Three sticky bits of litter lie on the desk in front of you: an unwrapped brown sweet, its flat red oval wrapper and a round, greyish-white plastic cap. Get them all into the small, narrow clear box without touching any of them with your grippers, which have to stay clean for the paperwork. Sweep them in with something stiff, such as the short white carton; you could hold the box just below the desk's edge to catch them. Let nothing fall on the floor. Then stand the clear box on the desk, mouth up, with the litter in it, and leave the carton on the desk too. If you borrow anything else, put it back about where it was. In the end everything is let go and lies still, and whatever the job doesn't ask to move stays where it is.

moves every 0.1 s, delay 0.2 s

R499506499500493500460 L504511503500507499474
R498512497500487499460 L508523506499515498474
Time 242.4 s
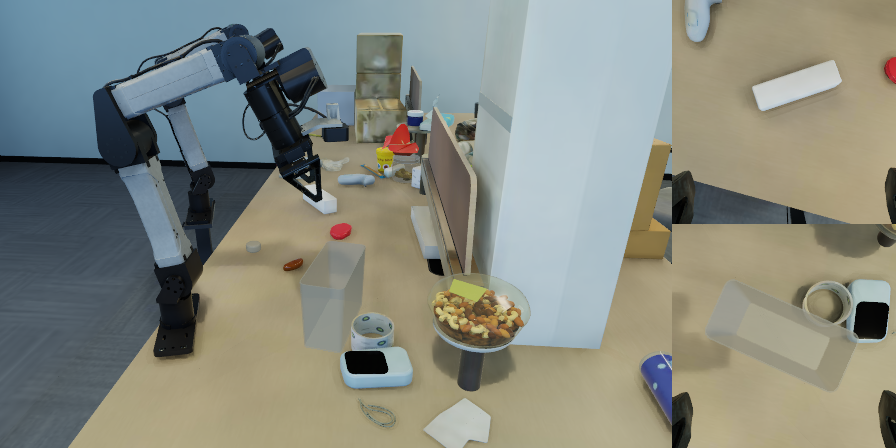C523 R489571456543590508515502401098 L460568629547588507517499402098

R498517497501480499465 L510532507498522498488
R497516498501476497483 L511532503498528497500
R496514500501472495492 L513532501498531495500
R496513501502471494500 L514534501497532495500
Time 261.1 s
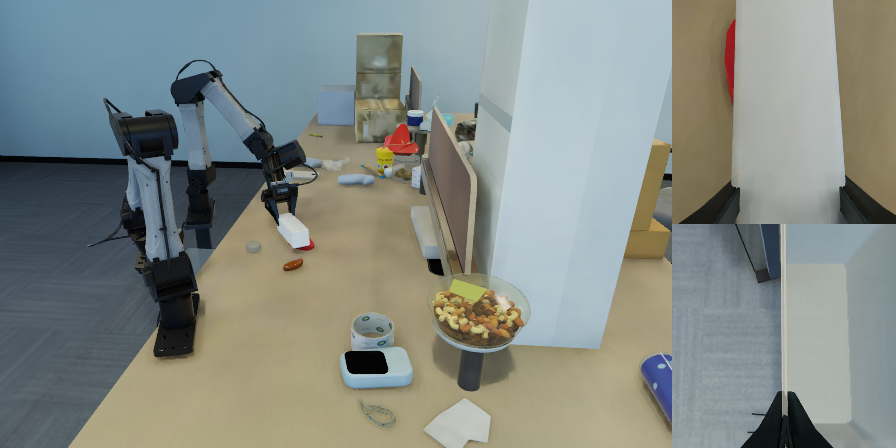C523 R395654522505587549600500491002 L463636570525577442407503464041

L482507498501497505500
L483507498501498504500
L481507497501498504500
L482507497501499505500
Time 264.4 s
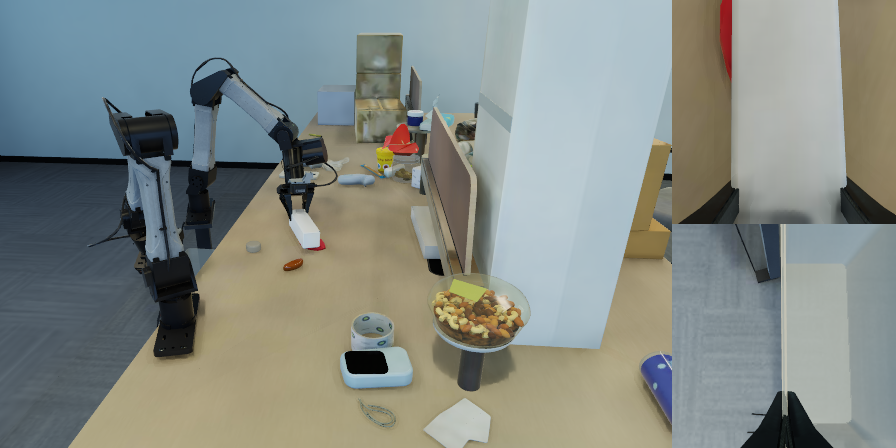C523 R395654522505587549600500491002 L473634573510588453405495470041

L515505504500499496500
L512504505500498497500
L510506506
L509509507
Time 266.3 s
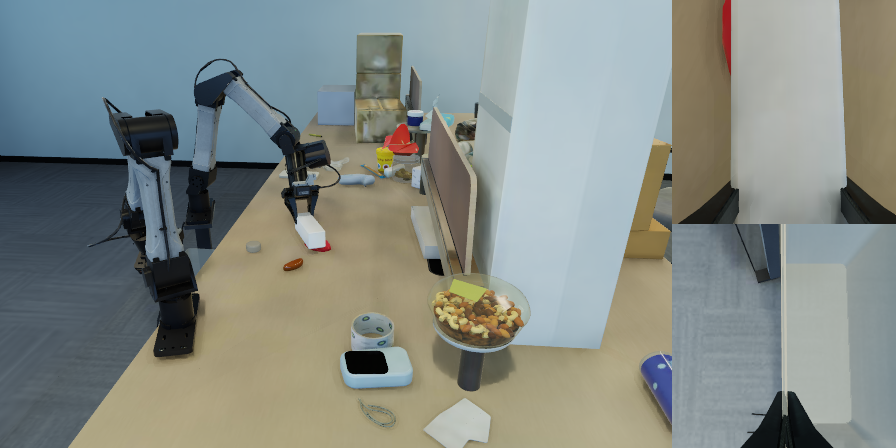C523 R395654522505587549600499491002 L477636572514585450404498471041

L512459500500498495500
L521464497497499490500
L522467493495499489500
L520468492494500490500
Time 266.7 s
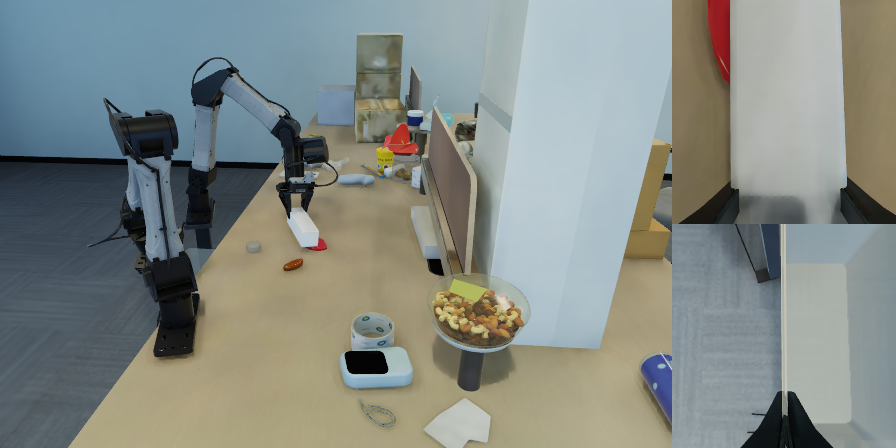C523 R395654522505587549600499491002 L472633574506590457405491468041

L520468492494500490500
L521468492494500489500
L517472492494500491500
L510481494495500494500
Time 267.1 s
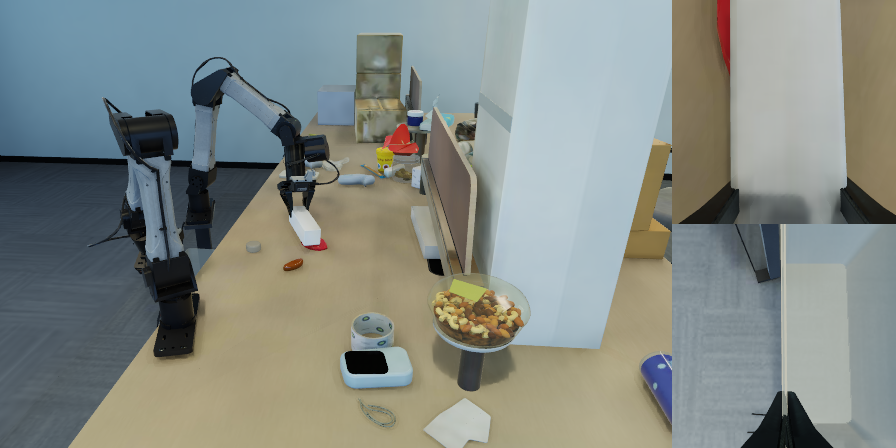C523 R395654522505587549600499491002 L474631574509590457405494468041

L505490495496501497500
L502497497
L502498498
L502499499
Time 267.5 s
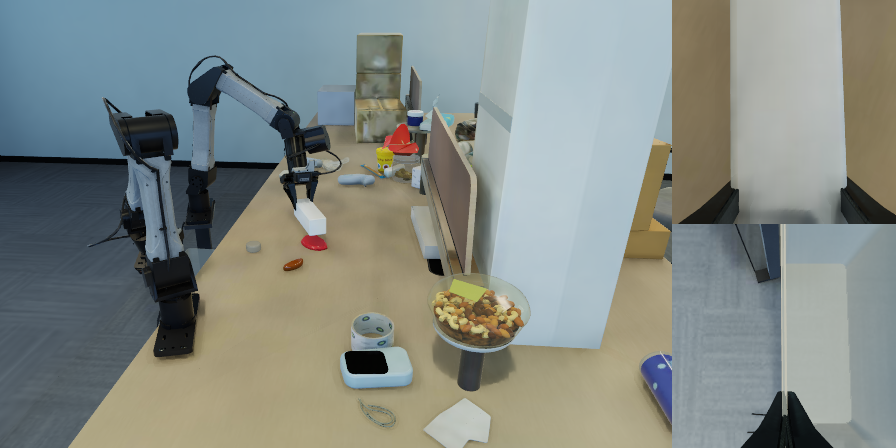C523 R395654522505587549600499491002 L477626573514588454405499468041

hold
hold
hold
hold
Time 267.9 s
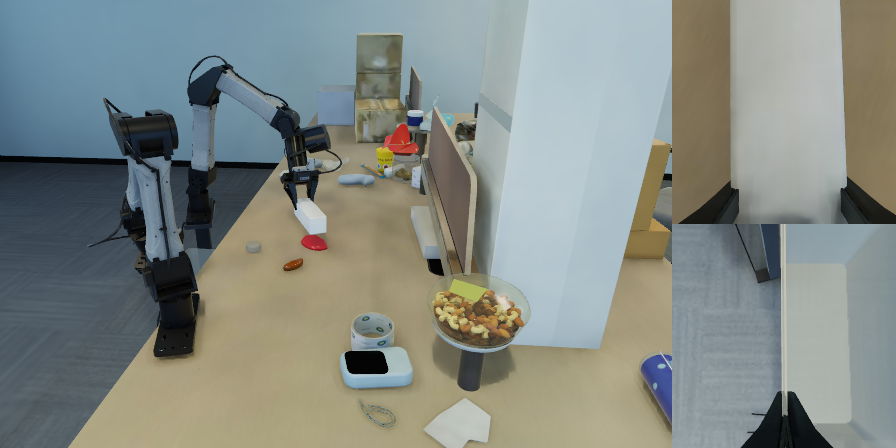C523 R395654522505587549600499491002 L477625572514587453405499469041

L512502502501501500500
L524503504502502501500
L532507506502503502500
L532514510503504504500
L532515511503504504500
L534514510503505504500
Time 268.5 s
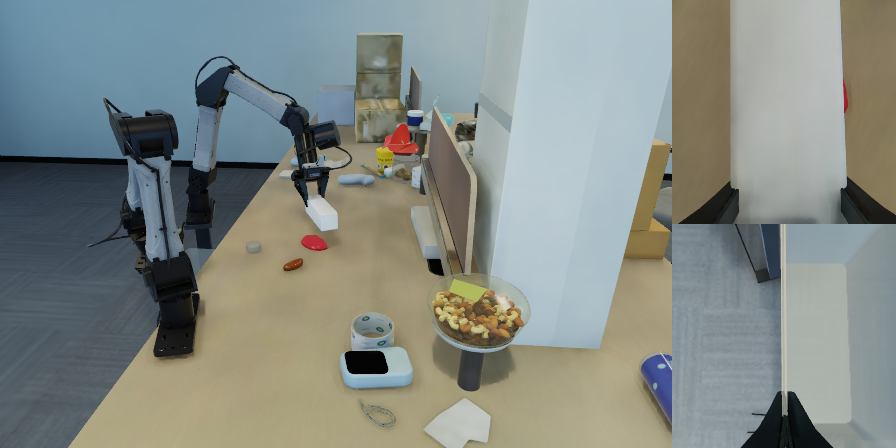C523 R395654522505587549600499491002 L487623572516587453404501471041

L521513508503503503500
L515520507502503503500
L510526506502502504500
L508526506502502504500
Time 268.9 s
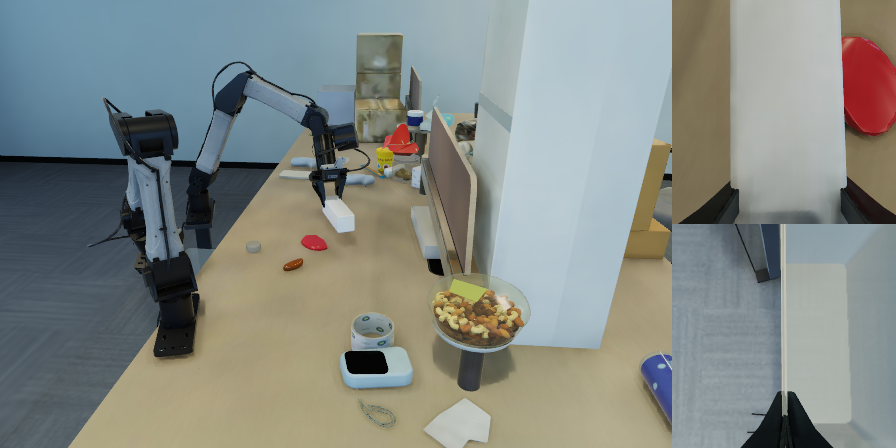C523 R395654522505587549600499491002 L498624574514588454403501474041

L501528506502501505500
L499526505502500503500
L499525505502500503500
L495527505502500505500
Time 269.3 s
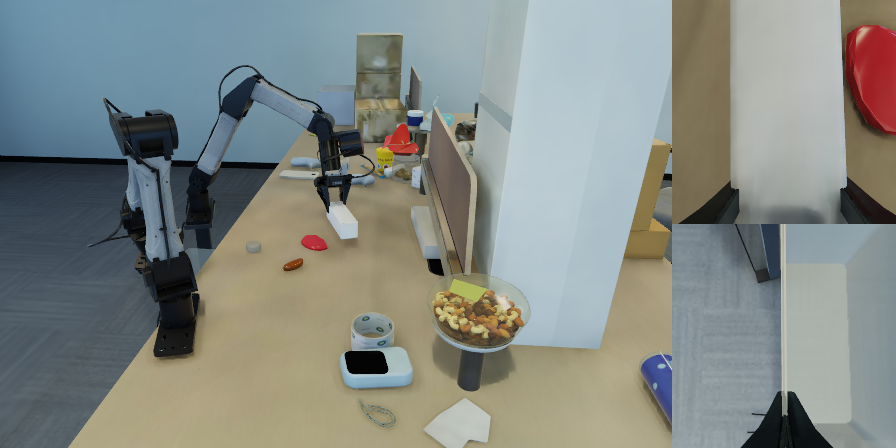C523 R395654522505587549600499491002 L501629574512588454403501476041

L491528506502500506500
L491529506502499506500
L489529506502499507500
L487531506502499508500
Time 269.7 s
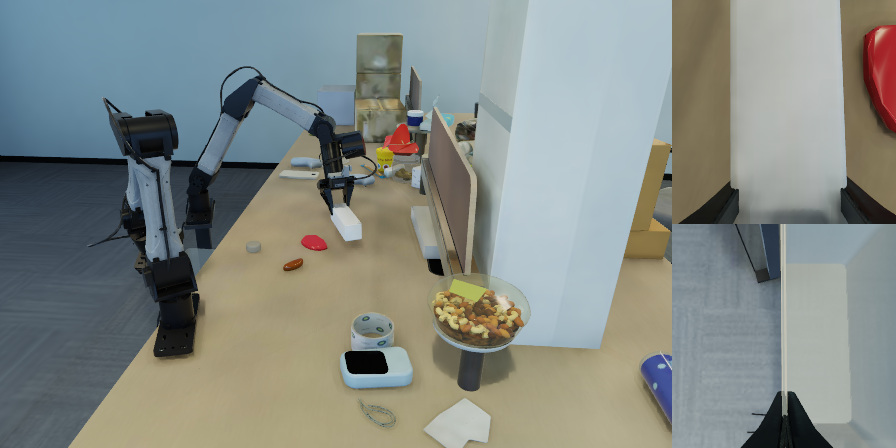C523 R395654522505587549600499491002 L503630574515588454403504476041

L487533506502499508500
L487531506502499508500
L487528506502499508500
L487525506502499507500
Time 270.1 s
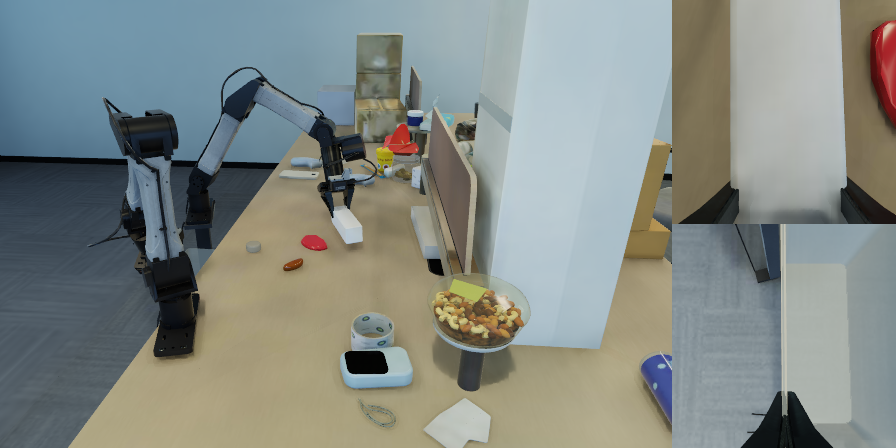C523 R395654522505587549600499491002 L503633574515588454403504477041

L487524506502499507500
L486523506502499507500
L490519506502499506500
L494511504502500504500
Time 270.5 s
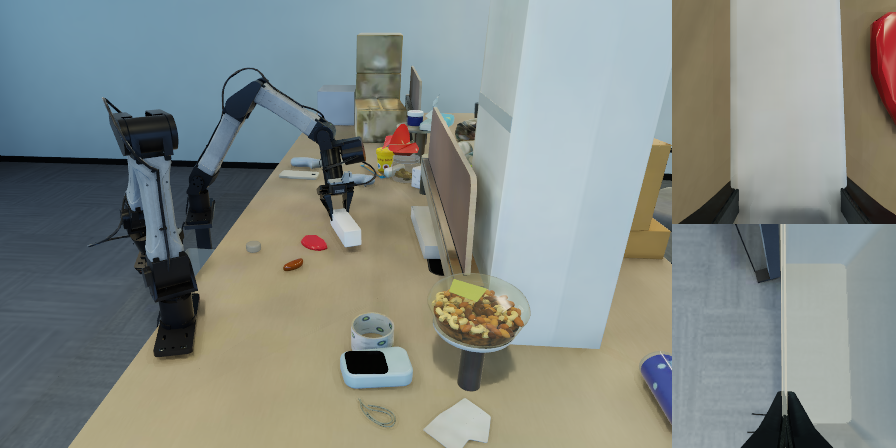C523 R395654522505587549600499491002 L502636574513588454403502476041

L497505503
L498505503
L499505503
L499505502
L499504502
L499504503
L499504502
L499504502
L499504502
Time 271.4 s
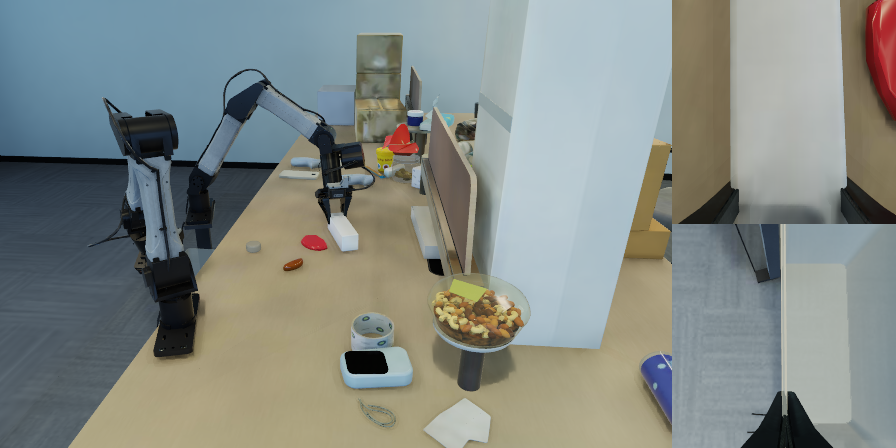C523 R395654522505587549600499491002 L501638575511588454403500476041

L490504500
L481504498501499501500
L471504496
L463504494501498503500
L457504492501497504500
L452504487502497504500
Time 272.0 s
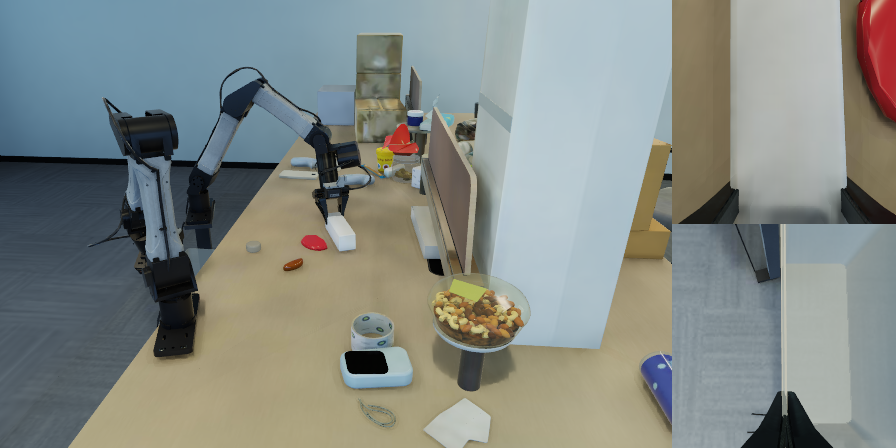C523 R395654522505587549600499491002 L498638575513588454403502476041

L449504485501497504500
L449504484501497504500
L450503485501497504500
L449503485501497504500
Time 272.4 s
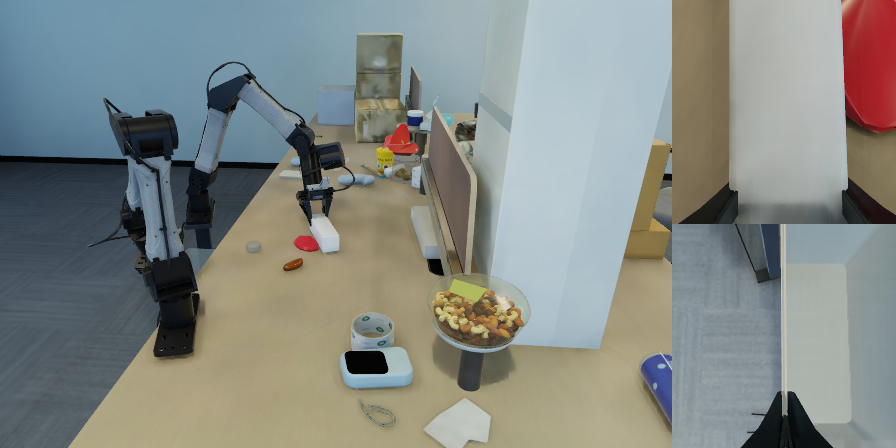C523 R395654522505587549600499491002 L486638573515588455403503474041

L450503485500497504500
L450502486500497504500
L453502487500497503500
L458501488500497503500
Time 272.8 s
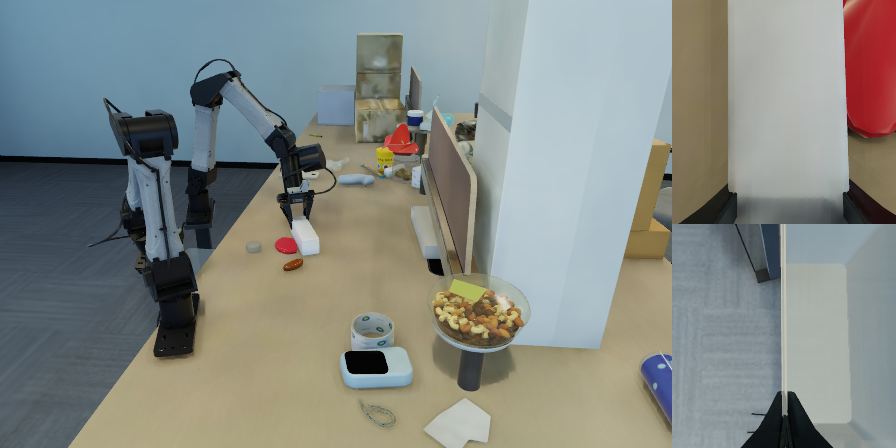C523 R395654522505587549600499491001 L472639569514589456404502473041

L465501489500497503500
L476501492499497502500
L479500493499497502500
L478500494
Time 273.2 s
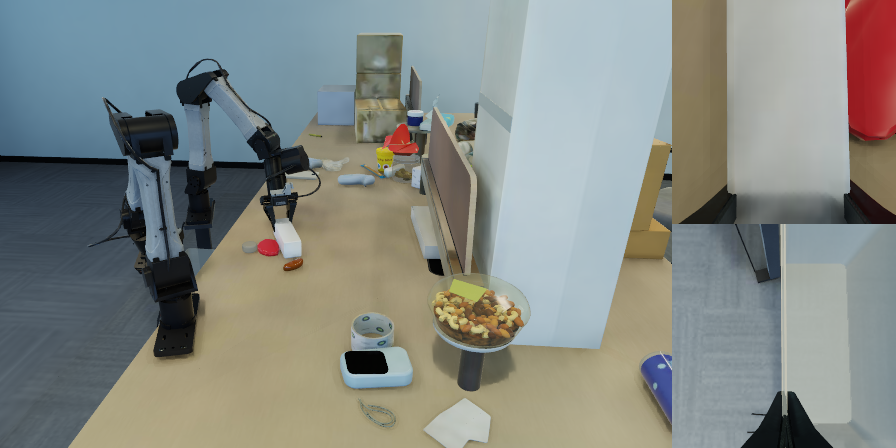C523 R395654522505587549600499491001 L462639566513589457404501472041

L477500493
L479500493
L480500494
L481500494
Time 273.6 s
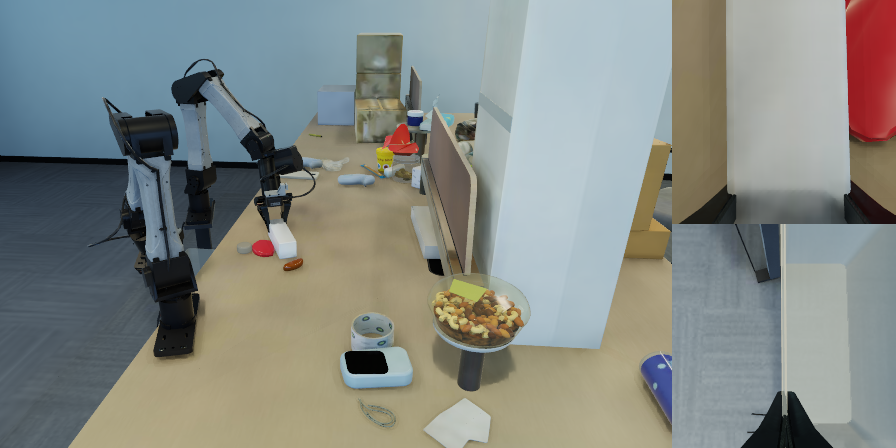C523 R395654522505587549600499491001 L458639565514590458405501470041

L480500494
L481500494
L484500494
L487500495
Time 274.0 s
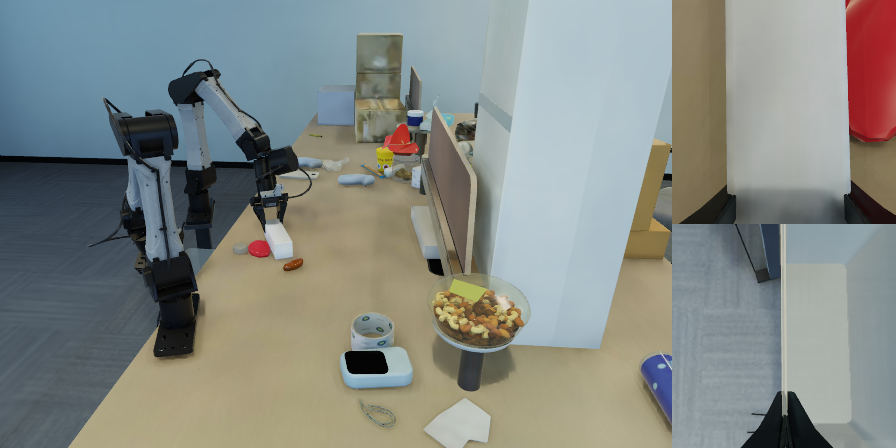C523 R395654522505587549600499491001 L455639564514590458405501469041

L488500496
L488500496
L488500496
L488500496
L490500496
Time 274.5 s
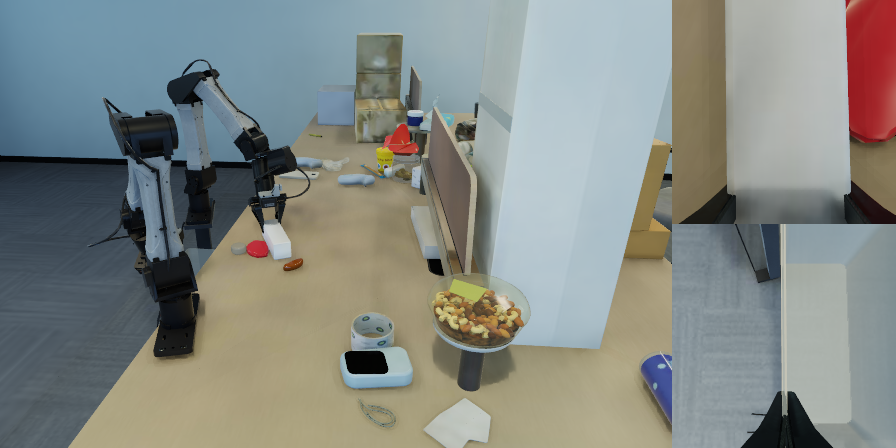C523 R395654522505587549600499491001 L454639564514590458405501469041

L494500497
L496500498
L498500498
L498500498
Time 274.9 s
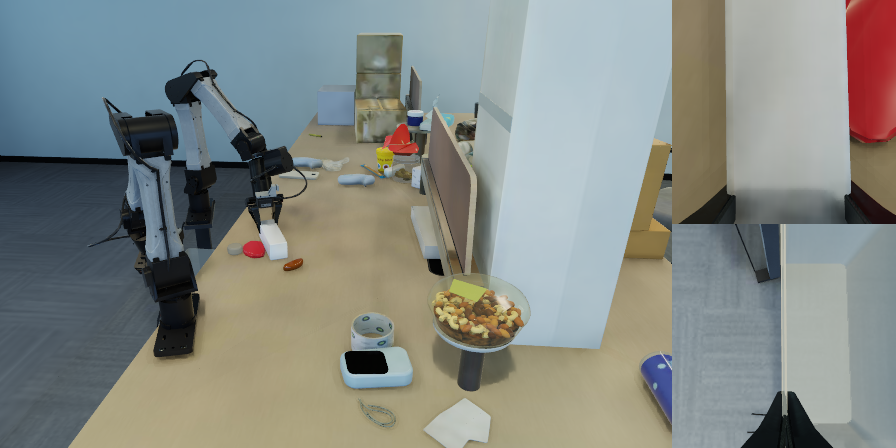C523 R395654522505587549600499491001 L452640563514590458405500469041

L498500498
L486499494499502500500
L474499490499503500500
L464499488499504501500
L464498489
L465498489500503500500
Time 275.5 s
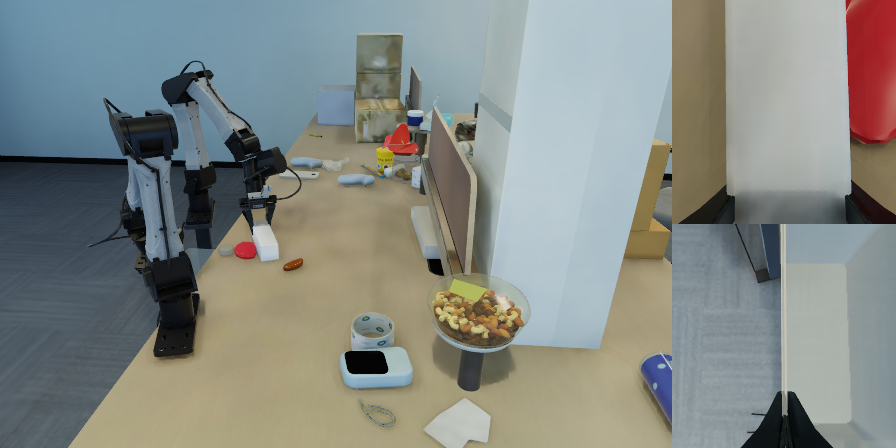C523 R395654522505587549600499491001 L446640561512589457404499473041

L466498489500505500500
L471497490500508499500
L475497491499510499500
L477496493499511499500
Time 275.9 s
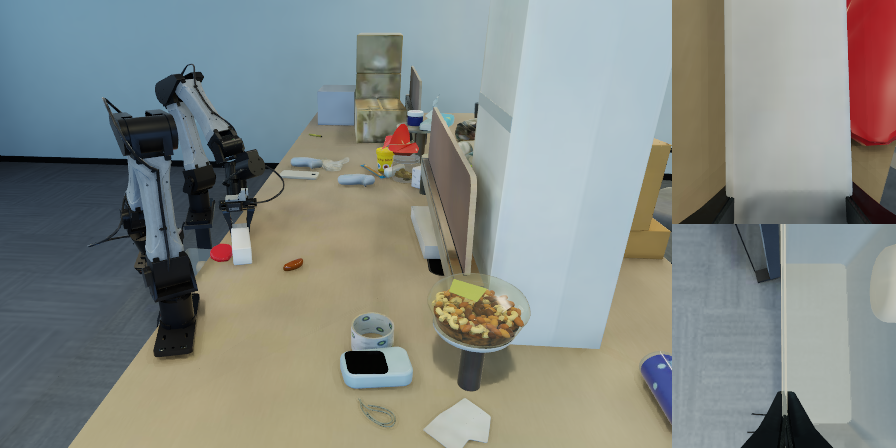C523 R395654522505587549600499491001 L432640557508589456402499481041

L477496494499512499500
L478496495499509499500
L480496495499507499500
L493487497499503499500
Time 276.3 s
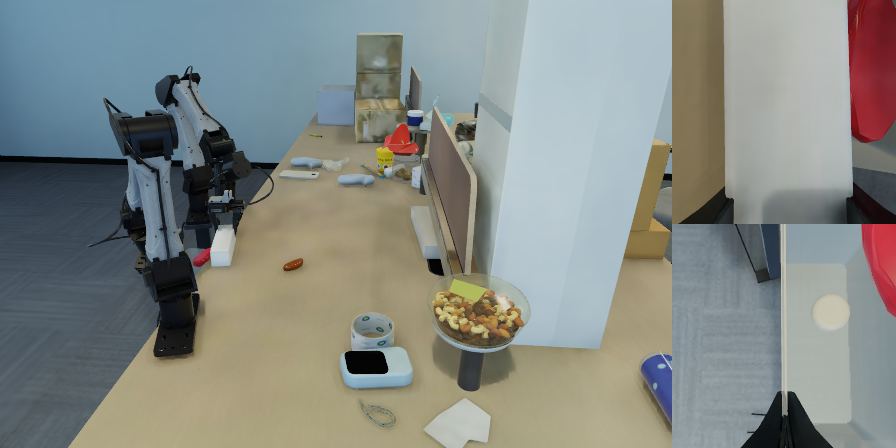C523 R395654522505587549600499491001 L423640555502590455400499493041

L505479498
L521469494498499498500
L533460487495501496500
L547462479493503494500
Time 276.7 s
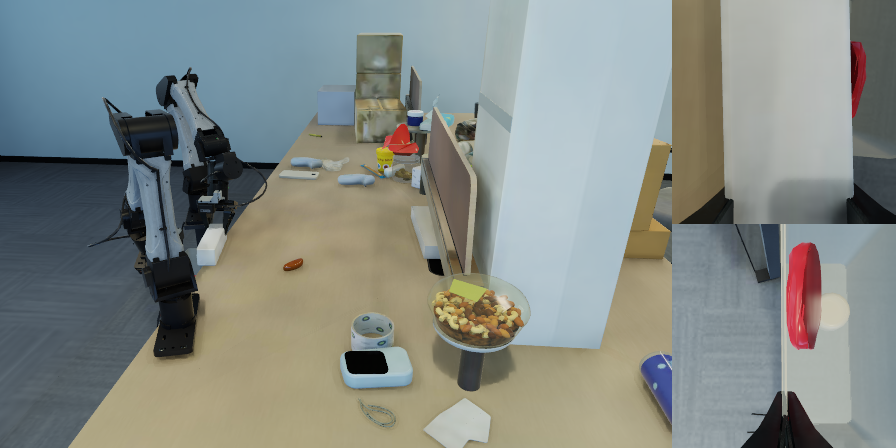C523 R395654522505587549600499491001 L417640557497591460400495498041

L553468473491506493500
L554476474492507494500
L554479475492508494500
L555478475492509494500
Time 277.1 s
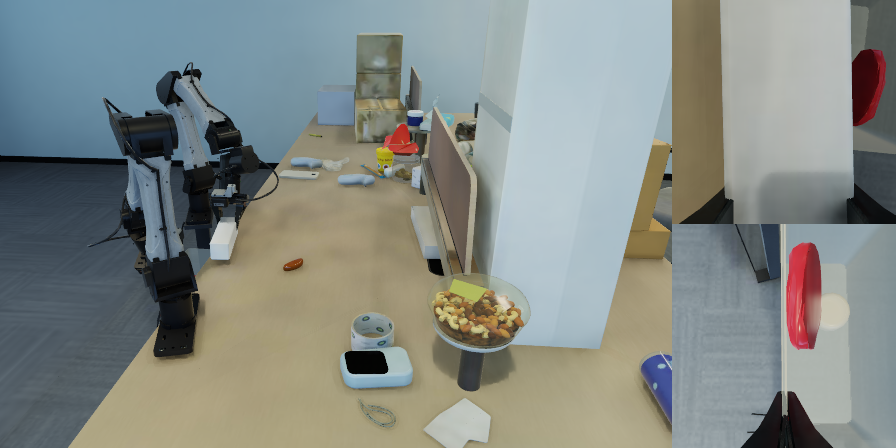C523 R395654522505587549600499491001 L427635556496592461400494497041

L555478475492509493500
L555479475492509493500
L556479476492508493500
L557480477492508493500
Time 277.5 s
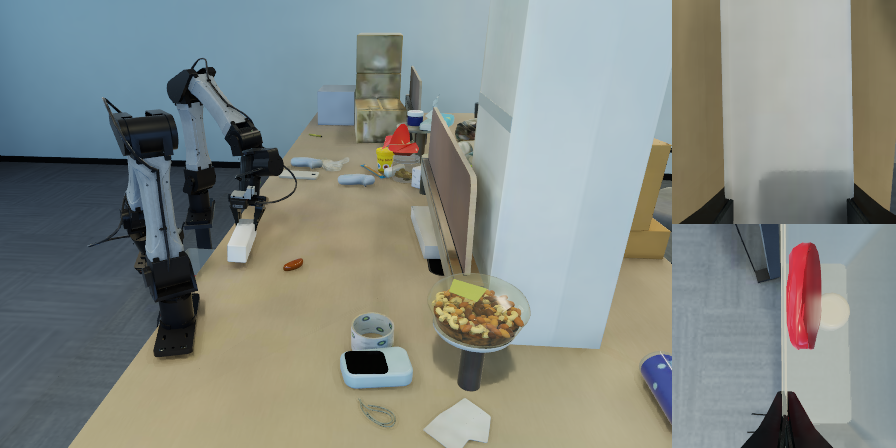C523 R395654522505587549600499491001 L440634551493592461400493502041

L557480478492507493500
L557481478493507493500
L557481479493507494500
L558481479493507494500
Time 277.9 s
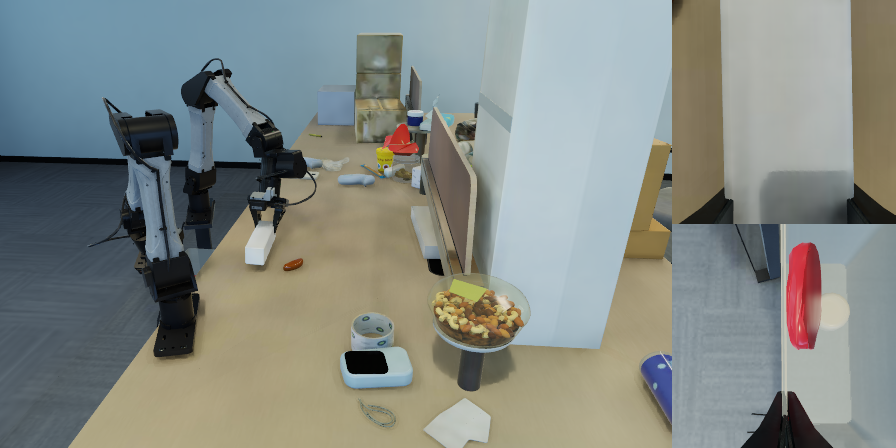C523 R395654522505587549600499491001 L454634546490591460401493508041

L558481480492507493500
L558481480492507493500
L558482481492507493500
L556483482492506493500
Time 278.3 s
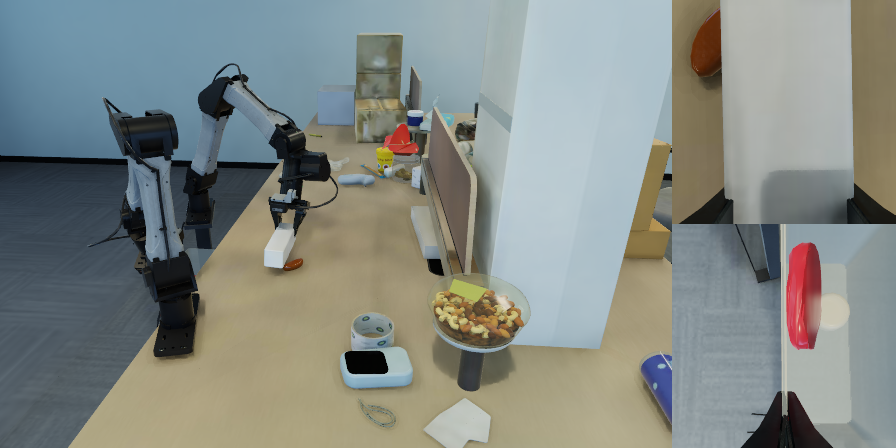C523 R395654522505587549600499491001 L468633542488591461401492513041

L550483484493506493500
L543483487493505493500
L534483490493504493500
L530483492493503494500
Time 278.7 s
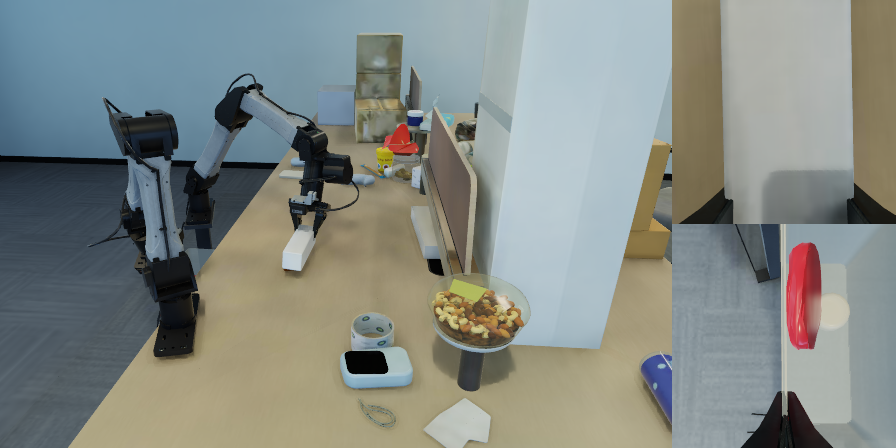C523 R395654522505587549600499491001 L480633537485591461402492518041

L529483492493502494500
L530485492493502494500
L527485493494502495500
L526485494494502495500
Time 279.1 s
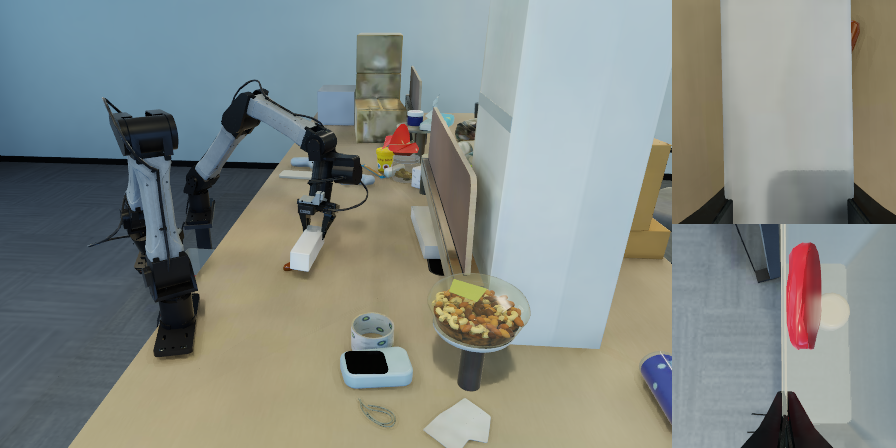C523 R395654522505587549600499491001 L485633535485591460402494521041

L526485494494501494500
L526485495494501494500
L525485495494501495500
L522486496494501495500
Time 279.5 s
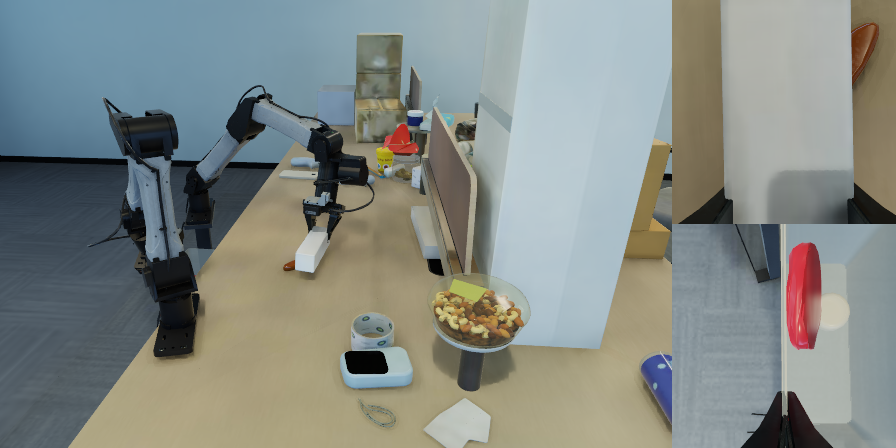C523 R395654522505587549600499491001 L489633534485591461403493522041

L519486497494501495500
L516485498494501495500
L516485498494500494500
L516485498494500495500
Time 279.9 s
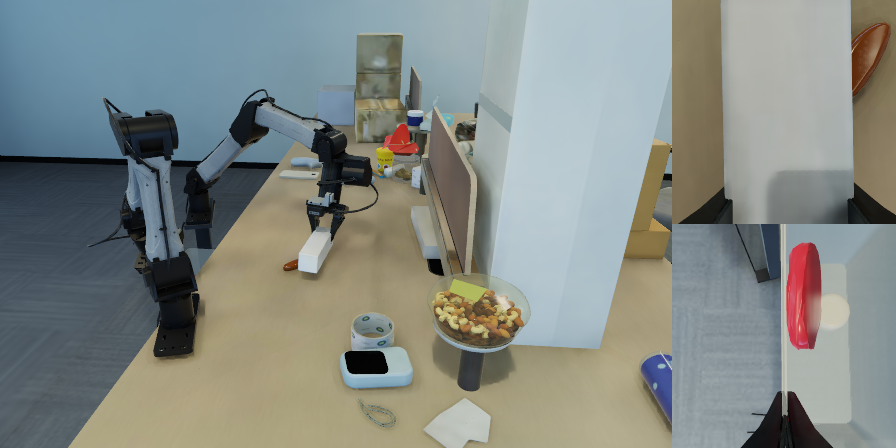C523 R395654522505587549600499491001 L490633534484591461403493523041

L515485498494500495500
L514486498494500495500
L508492498496500497500
L504495497498501498500
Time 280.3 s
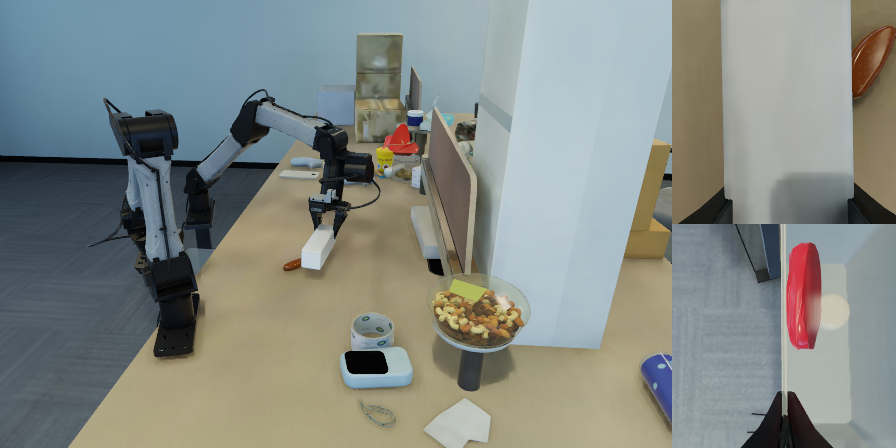C523 R395654522505587549600499491001 L493631534486590459403496523041

L503495497
L502497498
hold
L498503501
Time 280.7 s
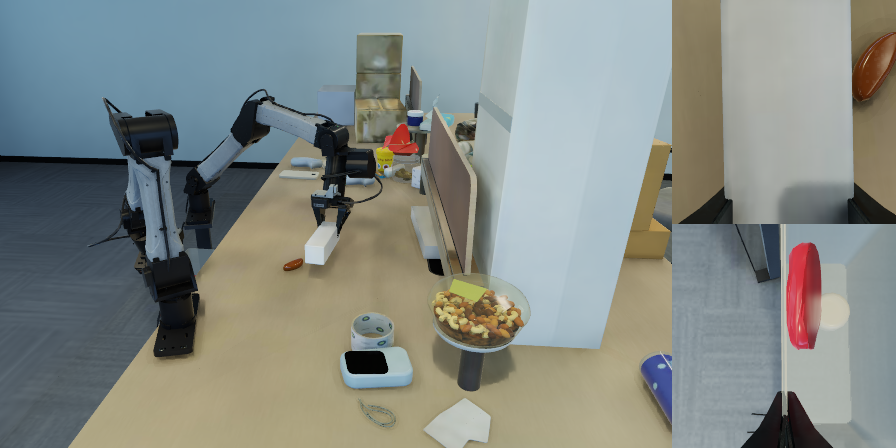C523 R395654522505587549600499491001 L495629533488589456403499524041

L498503501
L498503501
L498503500
L499503500
L499503500
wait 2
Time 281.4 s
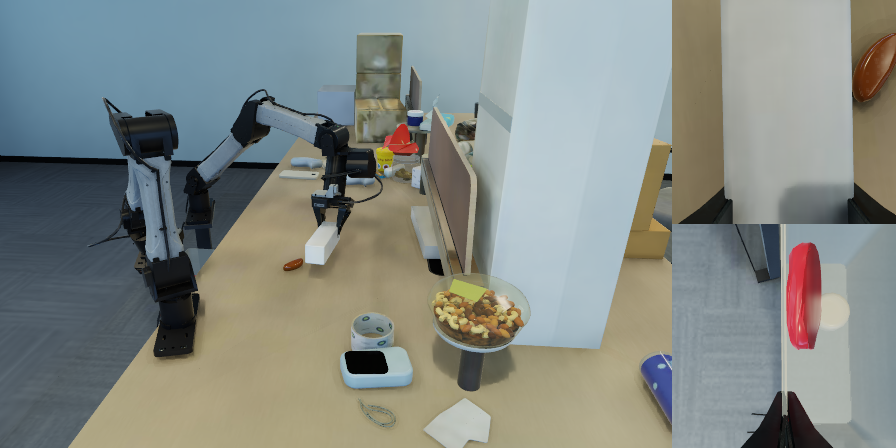C523 R395654522505587549600499491001 L495629533488589456403499524041

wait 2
L500512501502500499500
L500525501504500499500
L496532504506500499500
L491533506507499500500
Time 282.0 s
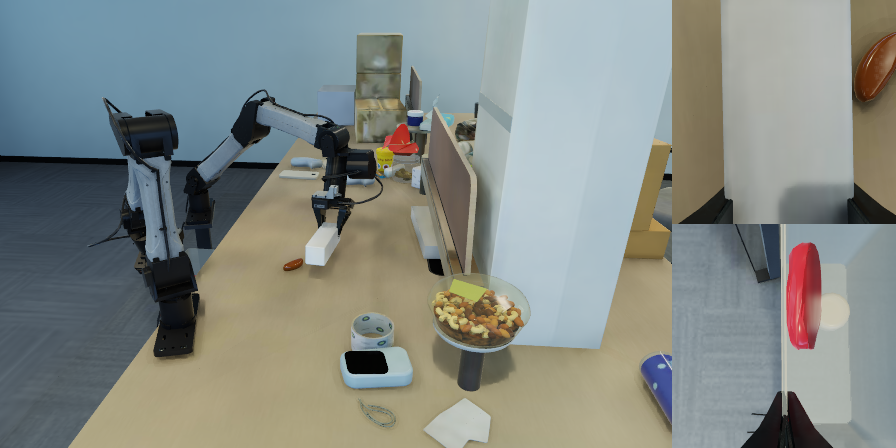C523 R395654522505587549600499491001 L495630533489589456403500524041

L481524507506499501500
L474511507504499501500
L466497509
L457497510503499500500
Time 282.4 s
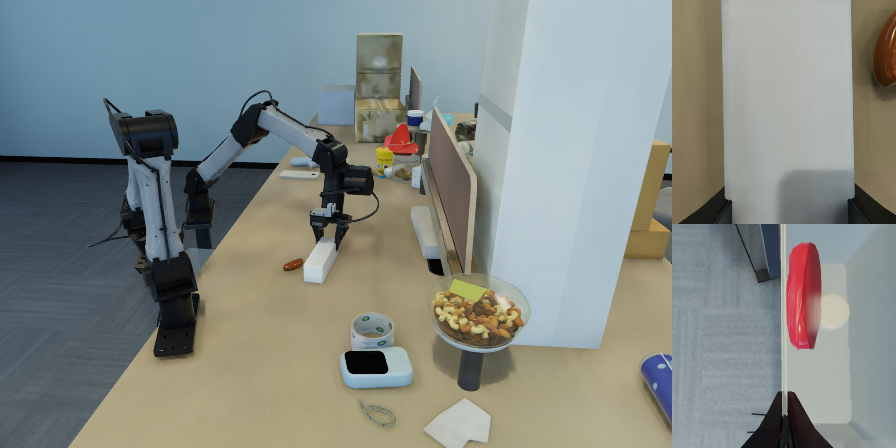C523 R395654522505587549600499491001 L493641534489591459403499524041

L453497511503499501500
L453497512503499501500
L454497513503499500500
L454496514503498500500
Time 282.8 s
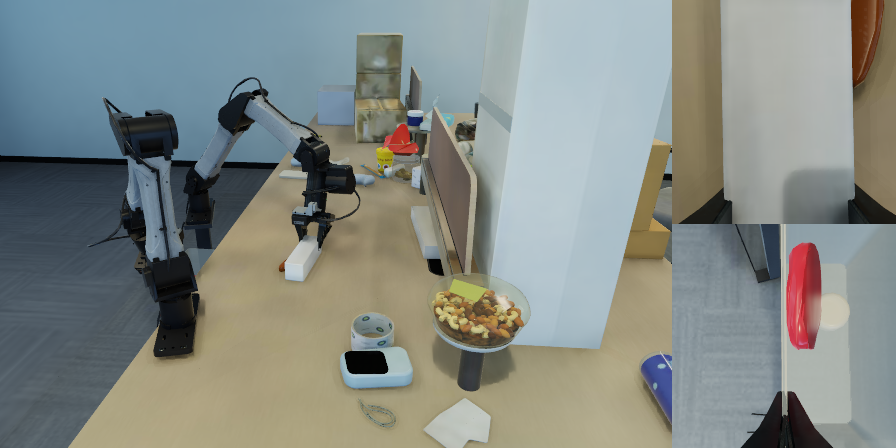C523 R395654522505587549600499491001 L481641537489591460403499524041

L454497514502498500500
L455496513
L456496513
L456497512
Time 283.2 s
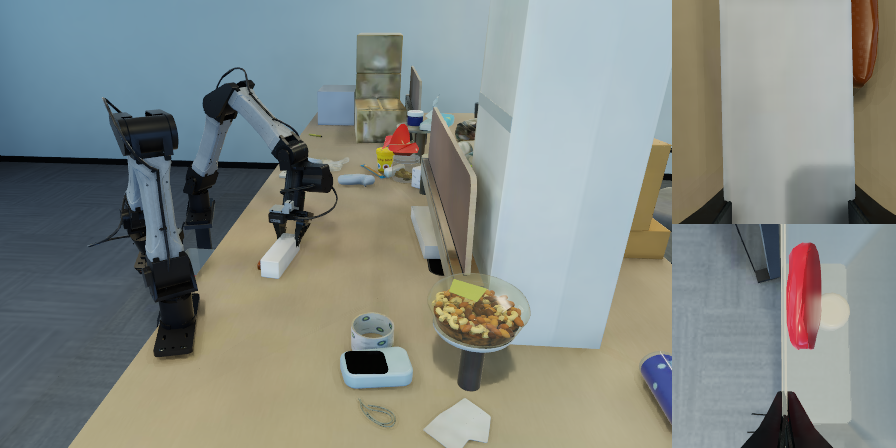C523 R395654522505587549600499491001 L466641541488591460403498525041

L457497512
L457497512502498498500
L459496512502498498500
L462497512501498498500
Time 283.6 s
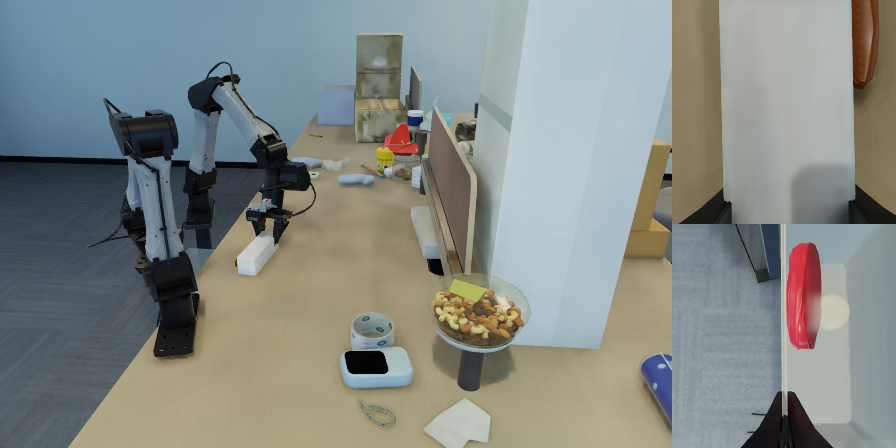C523 R395654522505587549600499491001 L451641544487591461403497525041

L469497511501497498500
L472497510500497498500
L474497508500497498500
L473498508500497498500
